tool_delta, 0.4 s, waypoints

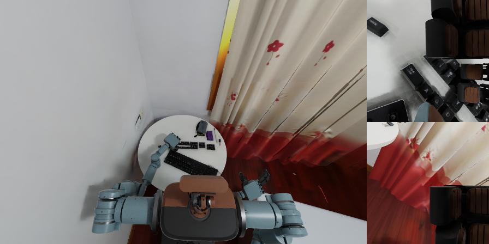R 488 1034 367, 1 62 78, -100 2 -1, 144, tips -79 -43 124, -125 -203 92, -100 -217 87, -14 -82 62, 6 -92 53. L -65 1149 678, -28 96 4, 25 3 97, 38, tips -73 77 105, -75 122 111, -54 139 112, -12 82 61, 8 92 54. Camera 1176, 1 77 64, 100 -1 0

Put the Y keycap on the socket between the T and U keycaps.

R500500500500500500499t500500500i500499499m500499499 L505499502500500500501t500500500i500500500l500500500
